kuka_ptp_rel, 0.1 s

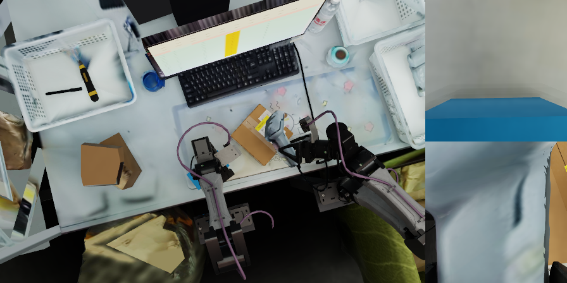R joints 23 53 34 -23 -37 40, 204 -31 193, 30 79 -54, 15 -60 -79, 66. L joints 0 81 38 -43 14 67, 216 192 48, 7 -24 -97, -92 -38 2, 89. Camera 216 207 1247, 6 -1 -100, -26 -97 0

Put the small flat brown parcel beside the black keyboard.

R: GRIP(25.2)
L: PTP_REL {A1 0.80, A2 -1.52, A3 1.88, A4 -2.95, A5 -0.46, A6 0.95}
L: GRIP(89.6)
